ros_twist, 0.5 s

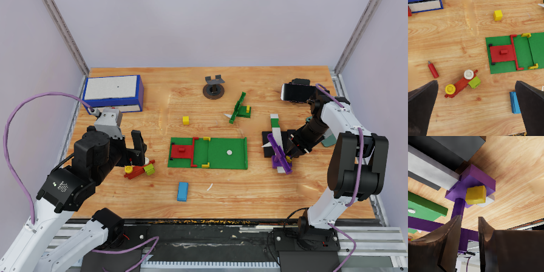R 271 -279 86, 0 17 -99, -80 -59 -10, 20. L 206 233 257, 87 -18 -46, -16 -98 7, 90. Camera -196 -4 958, 52 2 -85, 1 -100 -2

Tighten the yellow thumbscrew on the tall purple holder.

right_twist: {linear: {x: 0.004, y: 0.000, z: -0.029}, angular: {x: -0.01, y: -0.07, z: 0.29}}
right_gripper: {position: 0.038}
left_twist: {linear: {x: 0.000, y: 0.000, z: 0.000}, angular: {x: 0.00, y: 0.00, z: 0.00}}
left_gripper: {position: 0.090}
